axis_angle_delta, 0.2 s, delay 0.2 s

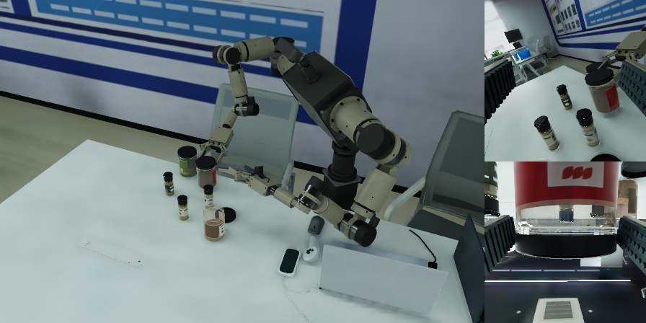R 484 -83 134, 65 68 -34, -72 70 1, 73. L 452 196 279, 40 -92 1, -87 -38 -33, 76. Camera 927 1531 1276, -29 -77 -56, -94 35 0

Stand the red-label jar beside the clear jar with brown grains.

right position: 0.0 1.3 2.2; rotation: -0.09 0.06 0.99 0.8; gripper: 3.2
left position: 0.2 -2.2 -1.0; rotation: -0.56 0.54 0.63 1.5; gripper: 7.6
